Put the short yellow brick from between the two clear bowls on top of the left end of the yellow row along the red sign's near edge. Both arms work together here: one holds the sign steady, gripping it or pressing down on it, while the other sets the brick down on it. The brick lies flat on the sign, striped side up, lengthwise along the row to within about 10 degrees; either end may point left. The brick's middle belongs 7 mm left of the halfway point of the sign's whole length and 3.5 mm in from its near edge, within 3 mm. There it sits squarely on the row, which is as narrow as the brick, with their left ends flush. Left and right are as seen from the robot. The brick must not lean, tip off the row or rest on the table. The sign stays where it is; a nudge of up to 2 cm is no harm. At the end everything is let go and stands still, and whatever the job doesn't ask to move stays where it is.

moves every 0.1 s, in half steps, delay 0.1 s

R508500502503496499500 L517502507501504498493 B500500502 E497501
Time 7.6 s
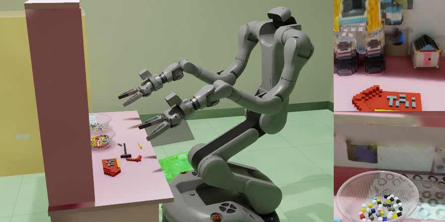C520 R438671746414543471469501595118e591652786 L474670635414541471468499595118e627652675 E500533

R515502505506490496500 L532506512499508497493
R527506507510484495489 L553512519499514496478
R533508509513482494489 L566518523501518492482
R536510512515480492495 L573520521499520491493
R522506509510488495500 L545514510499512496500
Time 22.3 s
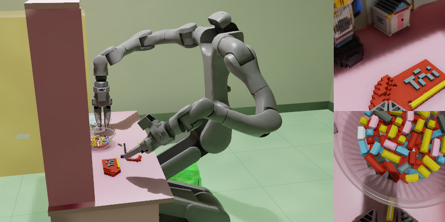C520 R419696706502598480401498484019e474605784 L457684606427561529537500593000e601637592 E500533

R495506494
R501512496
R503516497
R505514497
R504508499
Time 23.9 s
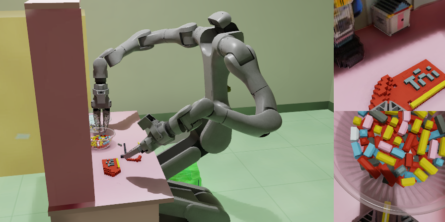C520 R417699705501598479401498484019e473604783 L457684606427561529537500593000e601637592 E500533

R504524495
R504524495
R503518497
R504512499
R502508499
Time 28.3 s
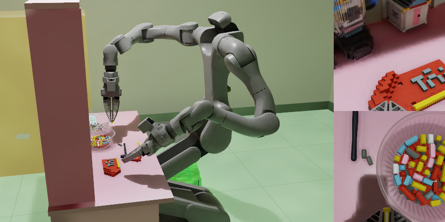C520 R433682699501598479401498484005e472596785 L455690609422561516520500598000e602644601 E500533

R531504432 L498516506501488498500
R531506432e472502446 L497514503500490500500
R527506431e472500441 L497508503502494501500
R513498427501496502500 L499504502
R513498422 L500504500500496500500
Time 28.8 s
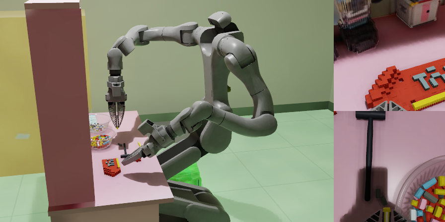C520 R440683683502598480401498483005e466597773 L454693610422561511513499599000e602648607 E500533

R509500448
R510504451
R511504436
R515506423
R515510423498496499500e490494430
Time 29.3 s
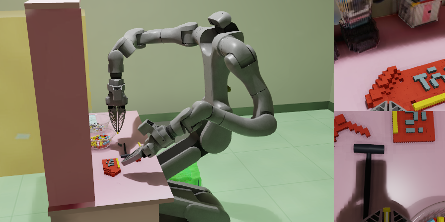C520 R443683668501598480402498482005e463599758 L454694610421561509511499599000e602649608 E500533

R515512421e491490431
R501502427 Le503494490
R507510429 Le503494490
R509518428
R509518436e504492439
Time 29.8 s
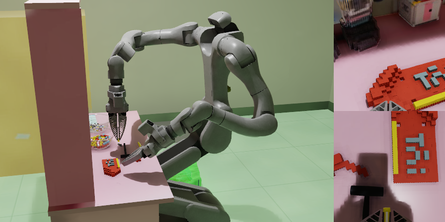C520 R445686651502598480402498481005e462599743 L454694610422561509511500599000e602648607 E500533

R505518435500498500500e506488439
R498510422
R504510437
R508514444499496502500
R508518446
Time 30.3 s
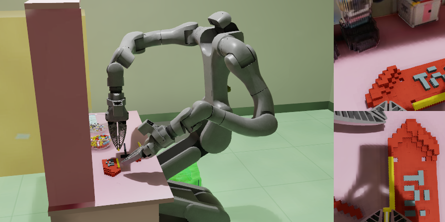C520 R447690637503598480402499481005e464599728 L454694610421561509511499599000e602648607 E500533

R508514446e514490454
R508510461e510486467
R497500462
R500504466
R502504471
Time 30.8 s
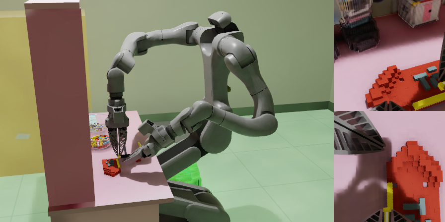C520 R448693628503598481402499480005e467598719 L454694610422561509511499599000e602648607 E500533

R502504478
R501506482
R503506484e503490490
R503504484e501488490
R494496477 Le503494490
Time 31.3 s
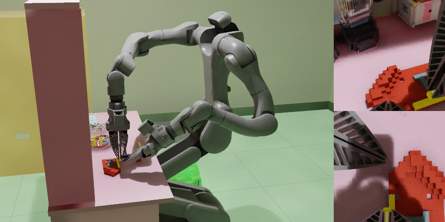C520 R449695625503598481402499480005e468598715 L454694610422561509511499599000e602648607 E500533

R497500480498498501500 Le503492490
R502500488
R500500492
R500500494
R499500496
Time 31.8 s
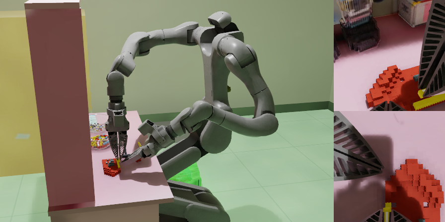C520 R449695622503598480402499479005e469597713 L454694610422561509511499599000e602647606 E500533

R499500496
R499500496
R499500496
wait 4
R500502500 L496502501
R498504499 L491504502
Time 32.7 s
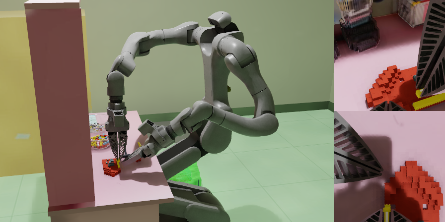C520 R449695622503598480402499479005e469597713 L454694610422561509511499599000e602647606 E500533

R498508499 L480510503
R500510500500498500500 L470514502
R499512502 L469512499
R499510502 L471508498
R501510502 L477508499
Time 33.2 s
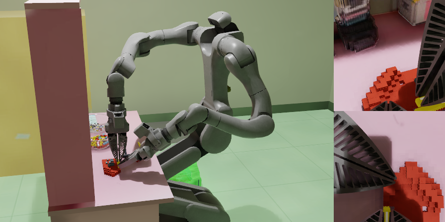C520 R448697621503598480402498478005e469598713 L449698611422562510511499599000e598648605 E500533

R501508502 L485504500
R501508502e498492499 L488504498
R501510502e499492498 L488506498
R497502495 L490504499
R499504498500498500500 L494504500
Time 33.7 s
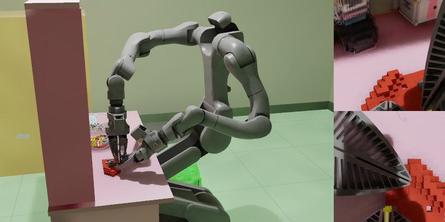C520 R449699622503598480403498478005e470598713 L446700611422562509511499599000e595649605 E500533

R500504500 L498504499
L502504501
L504506499
L502506499
L502506499
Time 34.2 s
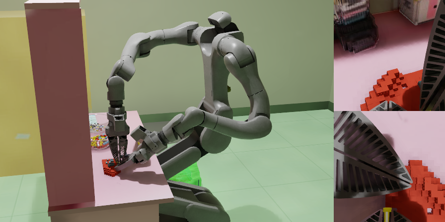C520 R449700622503598480403499477005e470598712 L446700611421561509511499599000e595649605 E500533

L502504499
L502504499
L502504499
L502504499
L502504499
L502504499
L502504501
L502504501
L502504501
L502504501
L502504501
L502504501
hold
R500502500 L502504501
L504504499
R500504500 L504504499
R498506499 L504506501
R500506500 L504506501
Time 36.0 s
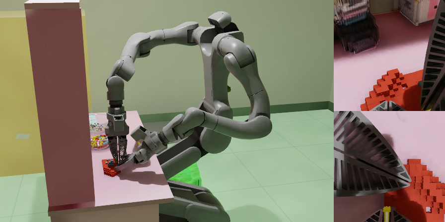C520 R448700622503598480403498477005e470598712 L446700611421561509511500599000e596649605 E500533

R502508501 L504504499
R502506501 L502504501
R502506501 L502506501
R502504499 L504506499
R502504501 L504504501
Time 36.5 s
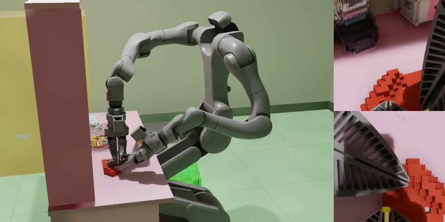C520 R448700621503598480403498477005e470598712 L446700611421561509511500599000e596649605 E500533

R502504501 L502504501
R502504501 L502506499
L504506501
L502504501
L502504499
L504504501
L504504501
L502504499
L502504501
L504506501
L504504501
R500500500500500500515 L502504501
R500500500500500500515 L502504501
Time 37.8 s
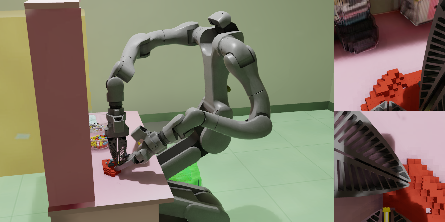C520 R448701621503598480403498477008e470598712 L446700611421561509511500599000e596649605 E500533

R500500500500500500509 L504504501
L504504501
L502504501
L502504501
R500496500 L504504501
R500492500 L502504501
R499478502 L502500501
R499466504 L502496501
R498448508 L500490500
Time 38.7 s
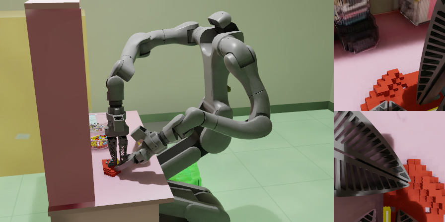C520 R448699621503598480403498476018e470597712 L446700611421561509511500599000e596649605 E500533

R498436512 L498484501
R496432513 L508472500
R495434515 L516460501
R497458510 L524464505
R496480505 L525470507
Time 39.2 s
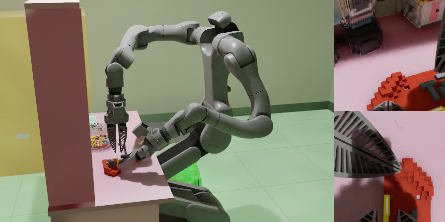C520 R448686624503598480403498476018e467589715 L449696609422562508510500599000e597649605 E500533

R501490502 L521474508
R502492501 L517478507
R502492501e498480501 L513482506
R502492501e498478501 L510486507
R493490496 L508486509
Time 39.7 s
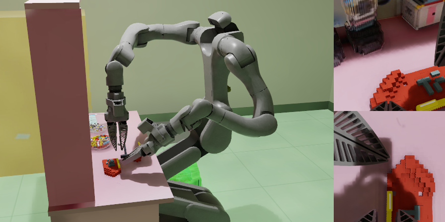C520 R448684625504598481403499477018e466587716 L454692608422562508510500599000e601647605 E500533

R497494497 L508486509e511490491
R499496498 L506484508e512488489
L506486500
L506486502
L503490505
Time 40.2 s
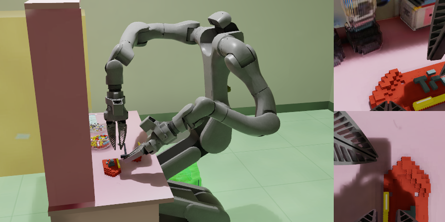C520 R448684625503598480403498477018e466586716 L456690609422562509511500599000e603645604 E500533

L498492506
L498494506
L496494505
L496492505
L496492507
L496494505
L497496503
L498496501
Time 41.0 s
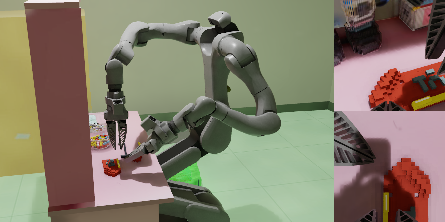C520 R448683624503598480403498477018e466585716 L457689609422562509511499599000e604645604 E500533

hold
hold
hold
hold
hold
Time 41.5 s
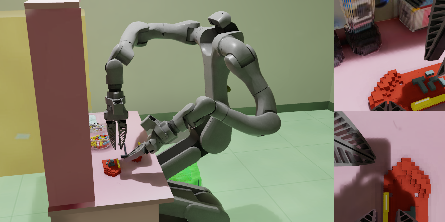C520 R448683624503598480403498477018e466585716 L457689609422561509511499599000e604645604 E500533

hold
hold
hold
hold
hold
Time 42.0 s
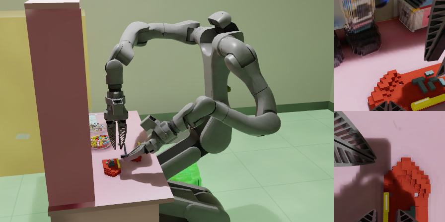C520 R448683624503598480403498477018e466585716 L457689609422561509511499599000e604645604 E500533

done
